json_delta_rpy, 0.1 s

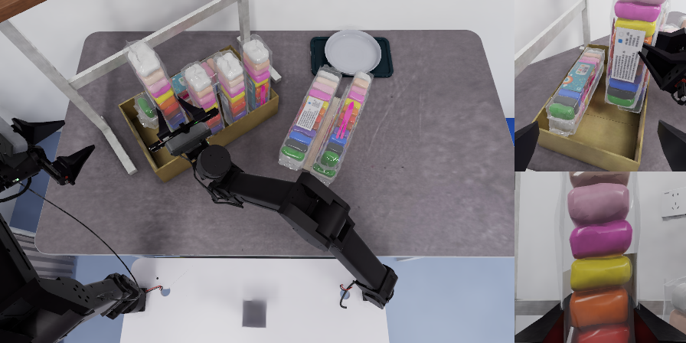R 409 174 274, 78 49 39, 53 -85 1, 40. L 314 348 298, 69 -60 -40, -65 -76 0, 88. Camera 10 -20 868, 35 0 -94, -4 -100 -1

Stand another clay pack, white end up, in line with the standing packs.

{"right": {"position": {"x": 0.4, "y": -1.1, "z": -2.6}, "rotation": {"roll": -0.1, "pitch": 0.1, "yaw": -0.1}, "grip": 0.00}}
